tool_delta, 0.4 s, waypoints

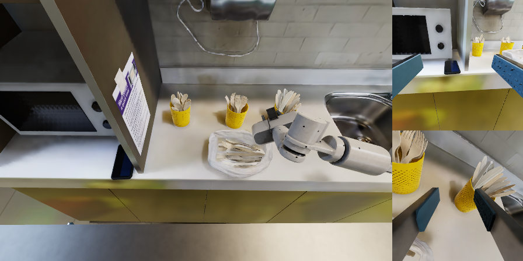R 293 538 498, 21 50 84, 89 -45 5, 48. L -282 546 97, 8 -1 100, 100 0 -8, 94. Base. Head 0 52. Camera 681, 0 78 62, 100 0 0

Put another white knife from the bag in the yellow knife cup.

R498465484530474469519 L500500500500500500500 B500500500 E500499
